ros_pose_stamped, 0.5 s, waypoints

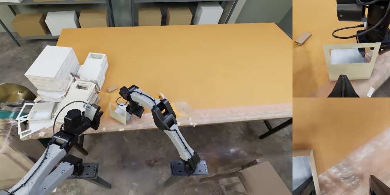R 338 -7 19, -7 -8 -99, -52 -85 11, 60. L 256 181 200, 75 -49 -44, -55 -83 -1, 0. Camera -157 -36 947, 57 -4 -82, -3 -100 3
right_pose: {position: {x: 0.3384, y: -0.0067, z: 0.0191}, orientation: {x: 0.960, y: -0.273, z: -0.024, w: 0.050}}
right_gripper: {position: 0.0596}
left_pose: {position: {x: 0.2555, y: 0.1806, z: 0.2000}, orientation: {x: 0.812, y: -0.247, z: 0.507, w: 0.149}}
left_gripper: {position: 0.0000}

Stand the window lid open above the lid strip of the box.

right_pose: {position: {x: 0.3479, y: -0.0036, z: 0.1160}, orientation: {x: 0.958, y: -0.271, z: 0.053, w: -0.078}}
right_gripper: {position: 0.0600}
